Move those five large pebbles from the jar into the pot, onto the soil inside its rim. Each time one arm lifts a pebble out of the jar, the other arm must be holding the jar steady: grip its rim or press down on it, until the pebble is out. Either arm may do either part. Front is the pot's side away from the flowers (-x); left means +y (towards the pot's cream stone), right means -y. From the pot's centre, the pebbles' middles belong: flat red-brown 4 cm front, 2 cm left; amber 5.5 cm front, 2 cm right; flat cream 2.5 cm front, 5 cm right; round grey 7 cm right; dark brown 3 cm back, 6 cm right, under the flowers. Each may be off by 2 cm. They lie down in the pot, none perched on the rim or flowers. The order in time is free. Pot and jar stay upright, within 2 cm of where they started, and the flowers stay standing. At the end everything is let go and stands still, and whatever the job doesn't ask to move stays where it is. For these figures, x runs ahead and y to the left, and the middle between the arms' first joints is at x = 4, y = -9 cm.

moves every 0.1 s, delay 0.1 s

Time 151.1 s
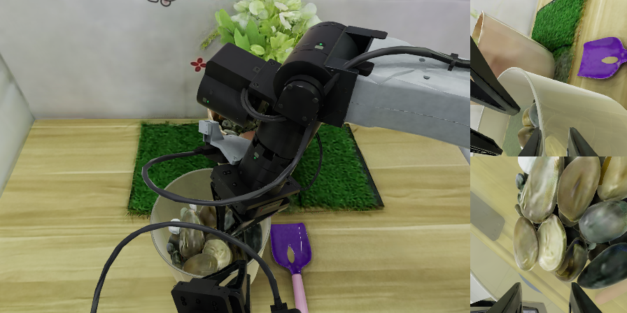C552 R500602295466590473576543548034 L505605283540542581526580445019

R489493495497512505500 L497501503502499503500
R488500497501507504500 L497501503502499502500
R493497499503504504500 L498501503502499502500
R495491501504502504500 L497501503502499503500
R497488502504502504500 L497501503502499503500
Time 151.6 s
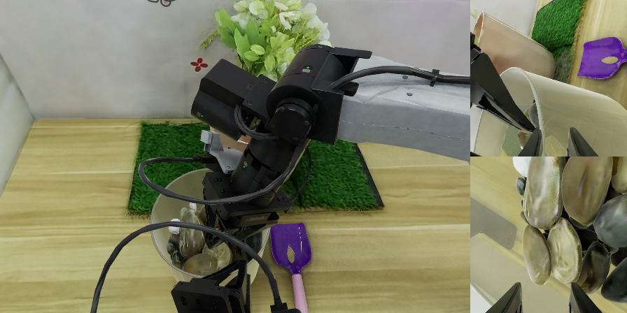C552 R497606293463588470582546534034 L505605283540542581526580445019

R496487503505501504500 L498501502502499502500
R496487503505501504500 L498501502502499502500
R496487503505501504500 L497501503502499502500
R497487503505501504500 L497501503502499502500
R499488503505501503500 L497501503502499503500
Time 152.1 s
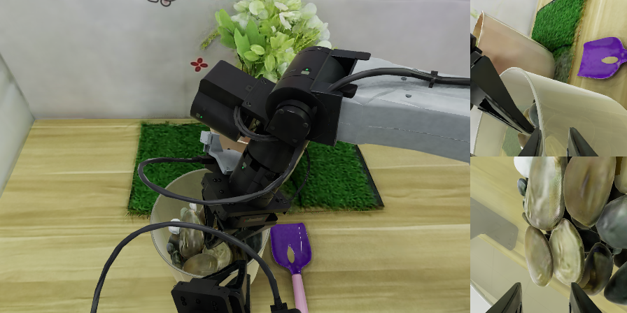C552 R496605292462587470581547534034 L505605283540542581526580445019

R500488503504501503500 L497501503502499503500
R500489502504500503500 L498501503502499502500
R500492502503500502500 L498501502502499502500
R500496501 L497501503502499503500
L497501503502499502500
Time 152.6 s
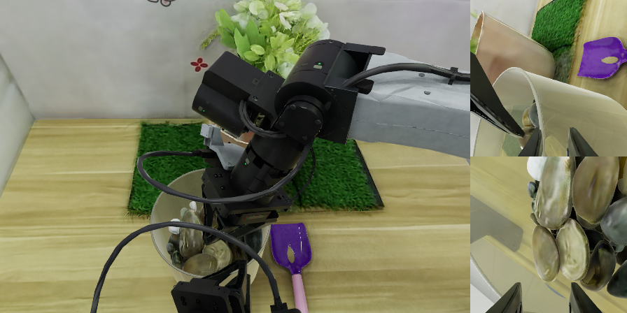C552 R496602293459587473580548535034 L505605283540542581526580445019

L498501503502499502500
L497501503502499503500
L497501503502499503500
R498508499499500500495 L498501503502499503500
R496517498499500500495 L498501503502499502500
R496529495498500498495 L498501503502499502500
R499539491497500494500 L497501503502499503500
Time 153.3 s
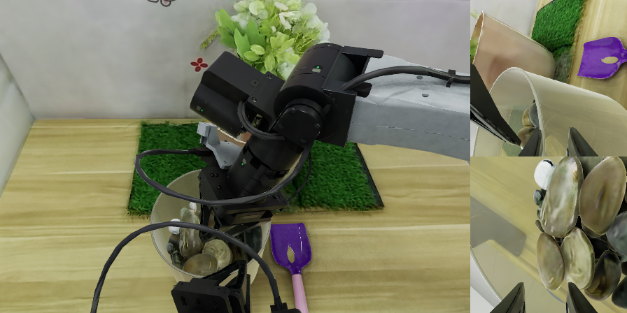C552 R494604293457587475579550536030 L505605283540542581526580445019

R499532490497500494500 L497501503502499503500
R500526491498501495500 L498501503502499502500
R501522495498501495500 L498501503502499502500
R504520498497501495500 L497501503502499503500
R504517500497501495500 L497501503502499503500
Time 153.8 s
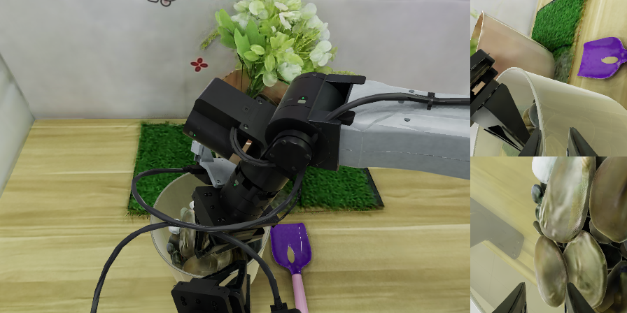C552 R492608290457587474578550537029 L505605283540542581526580445019

R504517500497501495500 L498501503502499502500
R504517500498501495500 L498501502502499502500
R504517500498501495500 L497501503502499503500
R503514500498501496500 L498501503502499503500
R501507501 L498501503502499502500
R501505501 L498501503502499502500
